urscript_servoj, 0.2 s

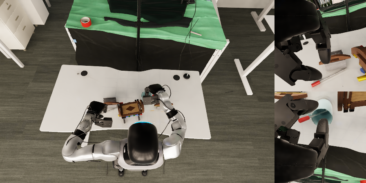R joints -45 -34 31 2 -30 21 38, 355 -66 193, -9 22 -97, 84 54 4, 22, tips 4 68 130, 2 99 126, -44 44 62. L joints 14 83 -2 -25 10 5 -4, 247 225 182, 10 0 -100, -88 46 -9, 18, tips 17 -68 129, 17 -90 131, -33 -36 59. Camera -133 37 1129, 50 -3 -87, -1 -100 2
servoj([-0.7896, -0.5975, 0.5412, 0.0332, -0.5291, 0.3648, 0.6688]) # right
rq_move(199) # right
set_thumb([0.004, 0.068, 0.130]) # right
set_index([0.002, 0.099, 0.126]) # right
set_middle([-0.044, 0.044, 0.062]) # right
servoj([0.2510, 1.4515, -0.0306, -0.4394, 0.1792, 0.0942, -0.0707]) # left
rq_move(209) # left
set_thumb([0.017, -0.068, 0.129]) # left
set_index([0.017, -0.090, 0.131]) # left
set_middle([-0.033, -0.036, 0.059]) # left

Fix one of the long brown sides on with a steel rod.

servoj([-0.7592, -0.6453, 0.4980, 0.0261, -0.5302, 0.4138, 0.6775]) # right
rq_move(184) # right
servoj([0.3186, 1.4309, 0.0464, -0.4527, 0.1263, 0.2616, -0.0872]) # left
rq_move(190) # left
set_thumb([0.017, -0.069, 0.129]) # left
